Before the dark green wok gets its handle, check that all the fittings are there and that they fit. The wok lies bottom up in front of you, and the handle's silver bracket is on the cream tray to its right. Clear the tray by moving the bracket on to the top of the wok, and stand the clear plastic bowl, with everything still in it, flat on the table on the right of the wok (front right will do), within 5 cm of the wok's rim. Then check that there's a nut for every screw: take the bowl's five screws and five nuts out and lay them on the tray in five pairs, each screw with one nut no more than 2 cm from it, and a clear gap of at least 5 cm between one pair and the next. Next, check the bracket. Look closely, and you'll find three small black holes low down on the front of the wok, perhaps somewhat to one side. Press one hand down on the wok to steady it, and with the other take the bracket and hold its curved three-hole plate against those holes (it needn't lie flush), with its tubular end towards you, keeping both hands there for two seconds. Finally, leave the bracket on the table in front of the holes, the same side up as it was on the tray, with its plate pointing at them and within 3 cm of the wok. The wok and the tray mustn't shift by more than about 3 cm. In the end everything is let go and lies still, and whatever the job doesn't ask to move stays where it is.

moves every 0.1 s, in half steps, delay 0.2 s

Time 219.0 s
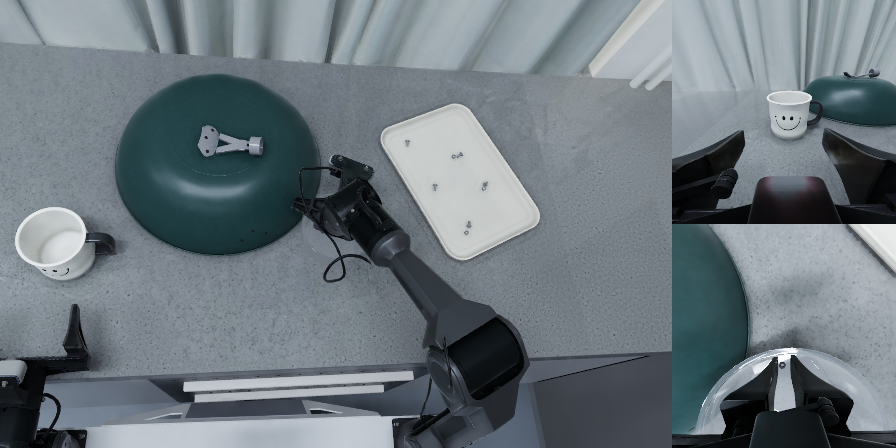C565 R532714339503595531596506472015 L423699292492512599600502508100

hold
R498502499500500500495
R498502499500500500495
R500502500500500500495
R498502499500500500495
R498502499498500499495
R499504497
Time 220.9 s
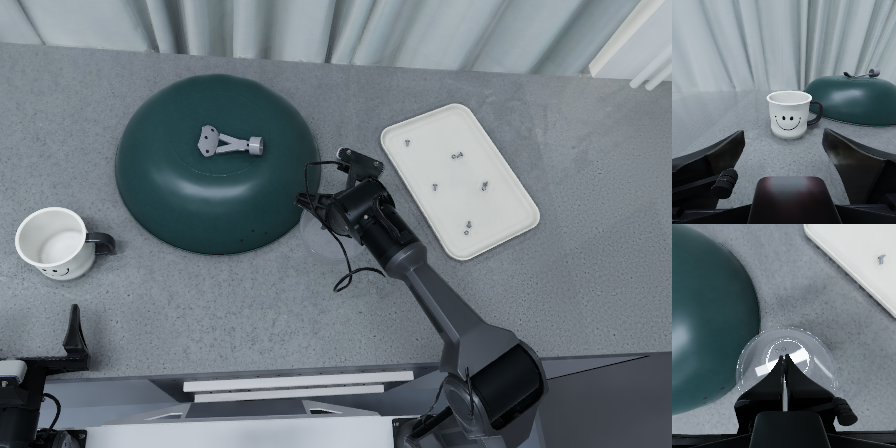C565 R532697334501594535596510472000 L423699292492512599600502508100

R497474488
R496486494
R495488496
R497488496
R497488496
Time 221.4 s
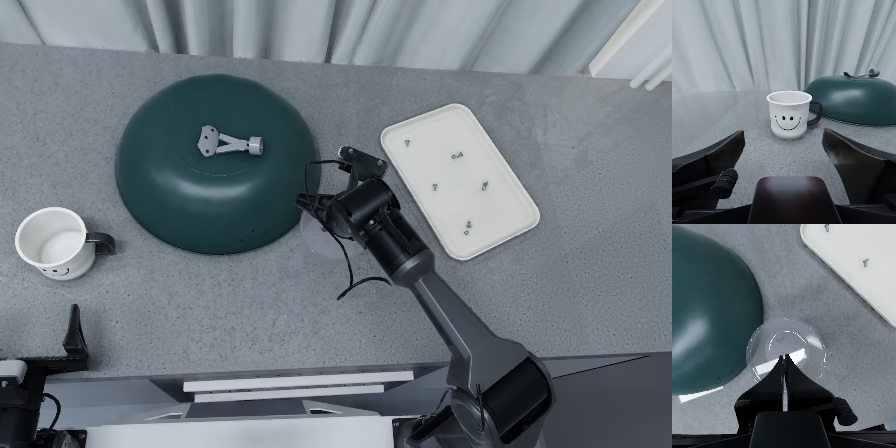C565 R532693331501594535595509472000 L423699292492512599600502508100

R497488496
R497488496
R497488496
R497490496
R496492498
R498496499
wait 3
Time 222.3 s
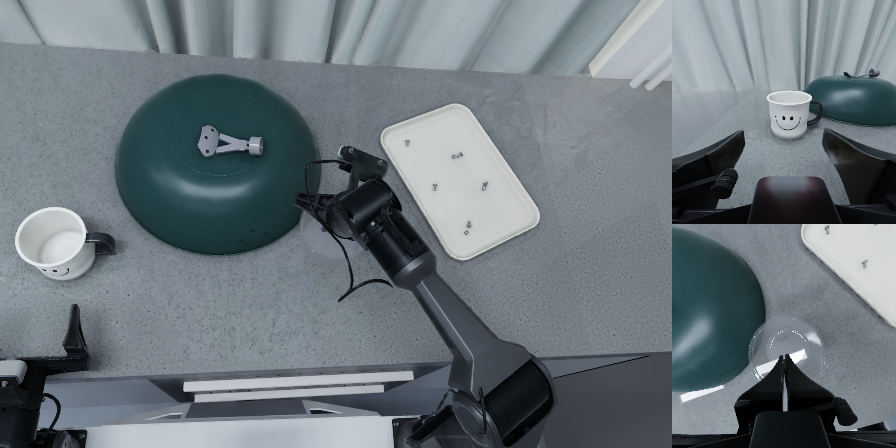C565 R531692331501593536596510472003 L423699292492512599600502508100

R499502502501492498515
R499504502500482496515
R498506504499468493509
R496510503498458490500
R497512505497454492500
R499514506497454492500
R497516507497456492500
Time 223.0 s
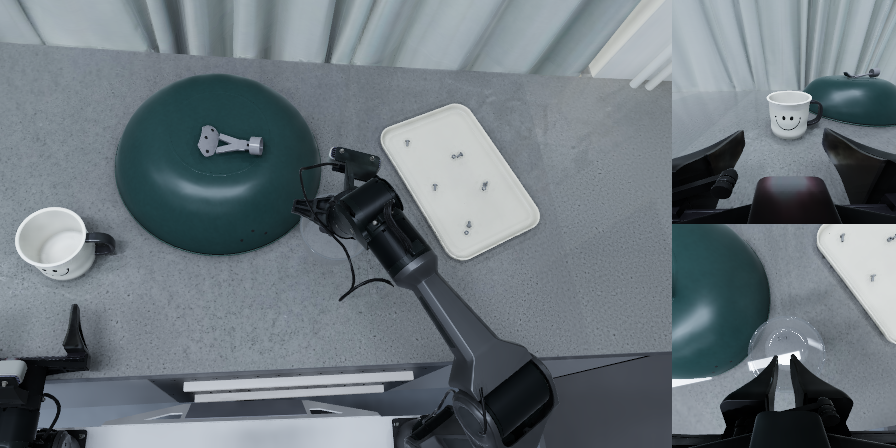C565 R531692331498594534600505493014 L423699292492512599600502508100

R497516507497456492500
R495518506497454492500
R497520507495454491500
R495522506494454493500
R495522506494456493500
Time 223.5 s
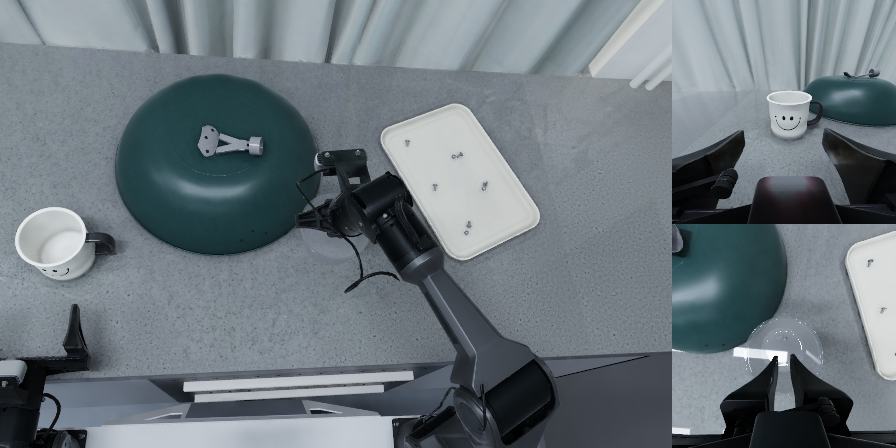C565 R531693331494595532597498525014 L423699292492512599600502508100

R494524508494456493500
R494524508494456493500
R495526511494456493500
R495528511494456493500
R496540514492460494500
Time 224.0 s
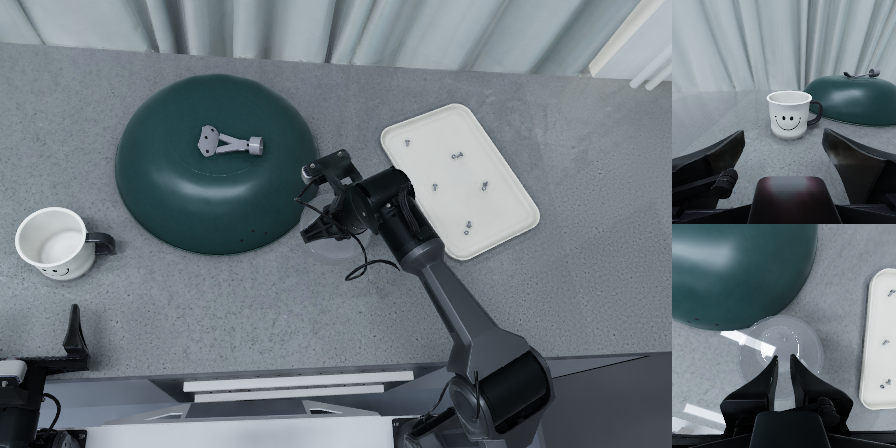C565 R532697332492596526584492554014 L423699292492512599600502508100

R496548514489468495500
R496546514490476498500
R495540511491486500500
R496534509493494501500
R495528506494500504500
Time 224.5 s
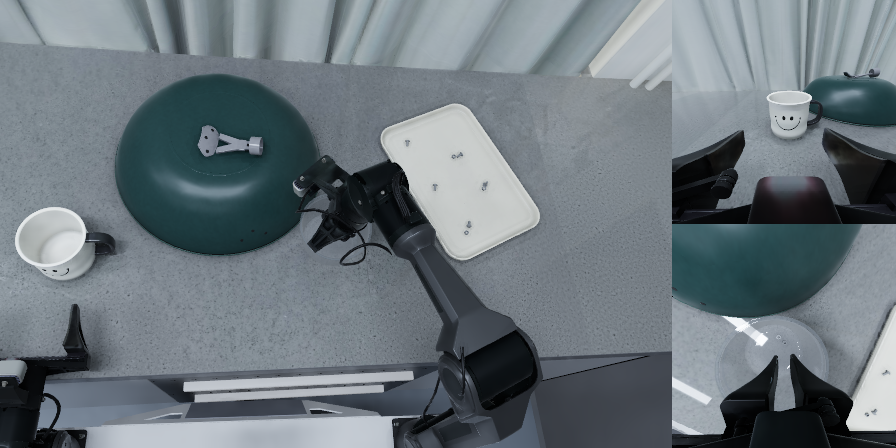C565 R533705334494598519569491572014 L423699292492512599600502508100

R495526506494500504500
R496524505494502504500
R496526503494502504500
R496524503494502504500
R497520501494502504500
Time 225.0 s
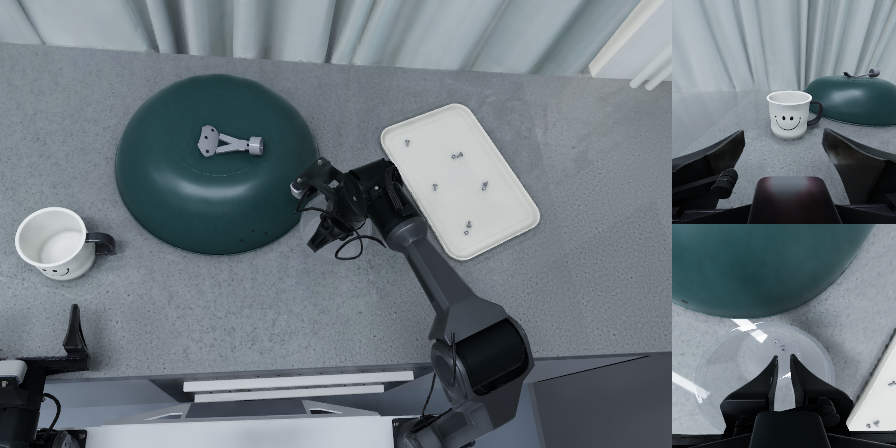C565 R533709336495599516568491573014 L423699292492512599600502508100

R496516498496502505500
R495510496
R495508496
R496510494496502505500
R496508494496502505500
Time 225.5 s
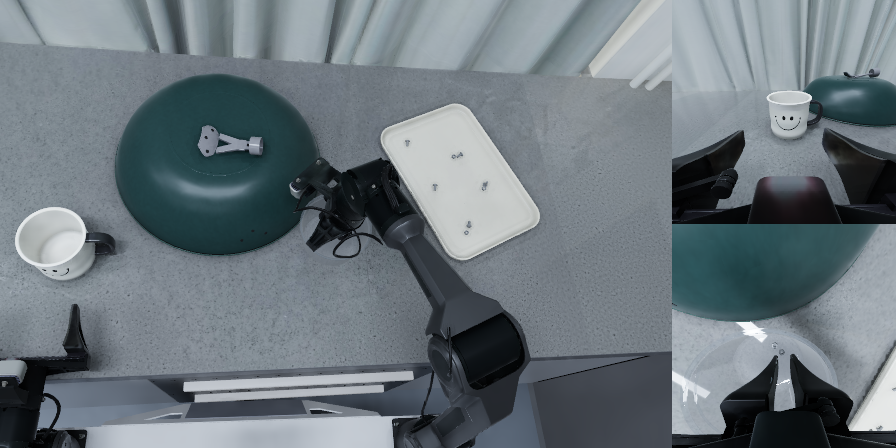C565 R533710337495599516568492573014 L423699292492512599600502508100

R496508494496502505500
R496508494496502505500
R496508494496502505500
R496508494496502505500
R498508495
R499506497
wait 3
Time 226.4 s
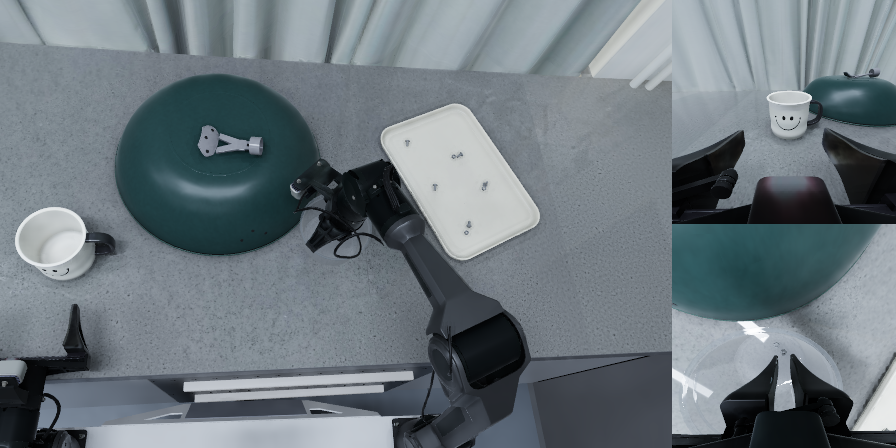C565 R532711336494599515569493572014 L423699292492512599600502508100

R501504498498500499500
R504508497
R504512497496498498500
R504514497495500497500
R503514499
R501514498496500498500
R501514498496500498500
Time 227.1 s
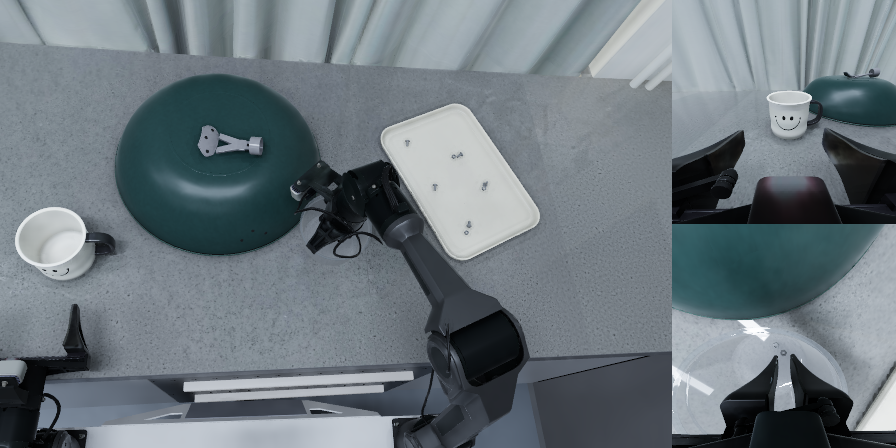C565 R533713336495599513568494573014 L423699292492512599600502508100

R501516498495500497500
R501516498
R501516498495500497500
R500500500500500500500
hold
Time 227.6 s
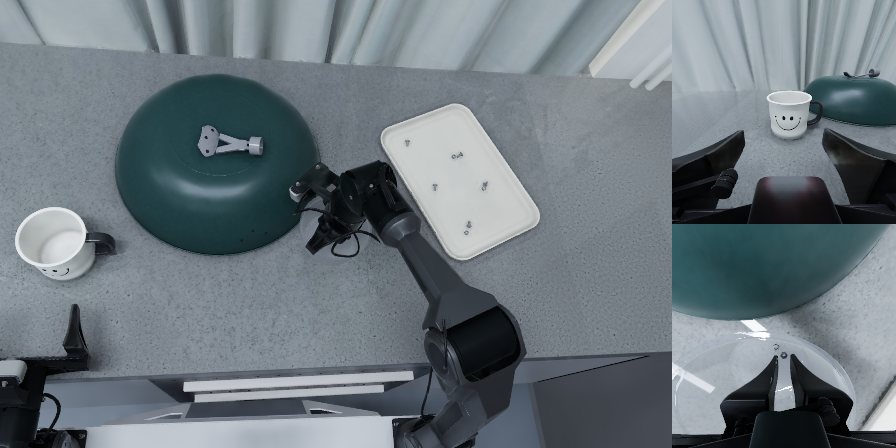C565 R533715336495599512568495573014 L423699292492512599600502508100

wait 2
R500502500500500500495
R500502500500500500495
R501502498498500499495
R501502498498500499495
R501502498498500499495
R501502498498500499495
R501502498498500499495
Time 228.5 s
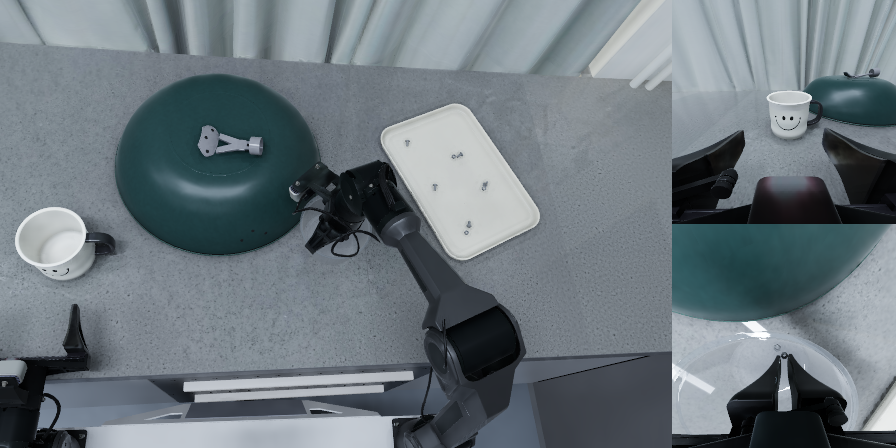C565 R533715336495599512568495573008 L423699292492512599600502508100

R501482498504500502506
R502462496509500504500
R502440492514500507500
R504422486516500508500
R508410479518500509500
R509404471516500508500
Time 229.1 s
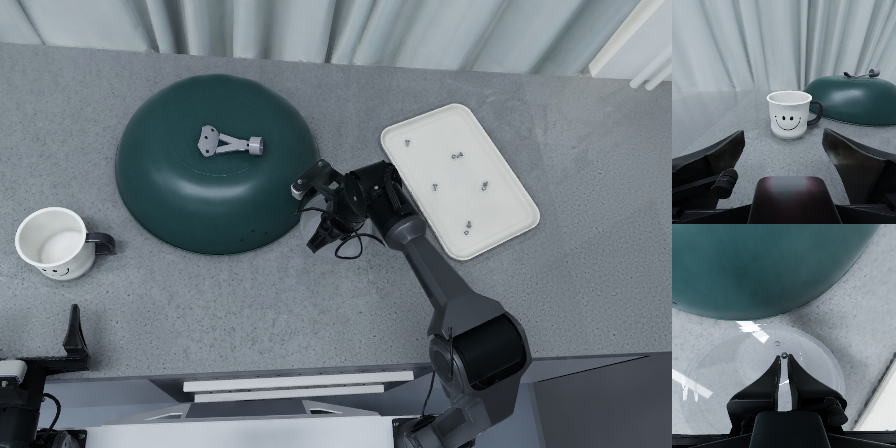C565 R533708336492598518569492572008 L423699292492512599600502508100

R508416473514500507500
R506430478513500506500
R501456489509500504500
R497474496
R496484500
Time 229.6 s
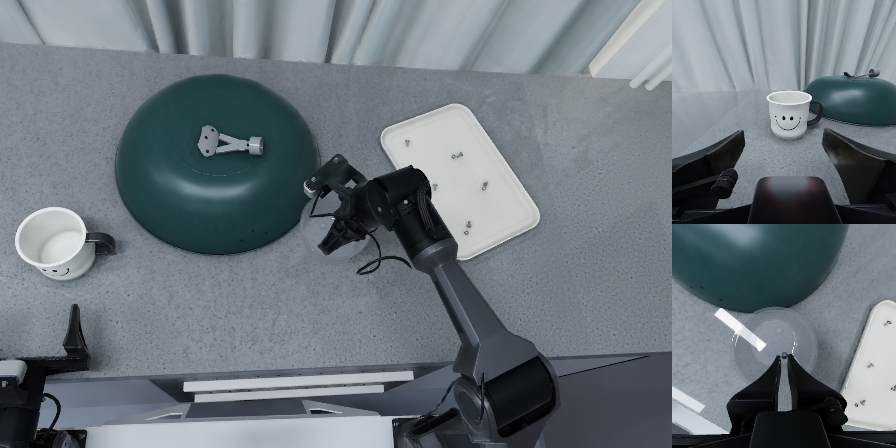C565 R535694331488596526569489572008 L423699292492512599600502508100

R495488502
R495488502
R495488502
R495486502
R495488502
R495488502
R494488504
R495488502
R495488502
R494488504
R495488502
R495488502
R494488504
R494488504
R495488502
R495488502
R495488502
R494488504
R494488504
R495488502
R495490502
R495490502
